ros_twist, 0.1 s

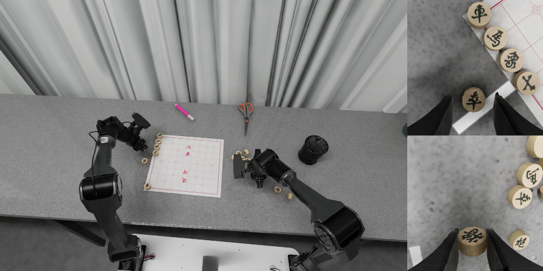R 309 -143 46, 26 -8 -96, 97 4 25, 25. L 411 340 46, 27 -22 -94, -65 -76 -1, 36. Camera -116 43 905, 56 3 -82, 6 -100 0

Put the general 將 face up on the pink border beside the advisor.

right_twist: {linear: {x: -0.001, y: -0.001, z: 0.026}, angular: {x: 0.00, y: 0.00, z: 0.00}}
right_gripper: {position: 0.018}
left_twist: {linear: {x: 0.000, y: -0.002, z: -0.004}, angular: {x: 0.00, y: 0.00, z: 0.00}}
left_gripper: {position: 0.036}
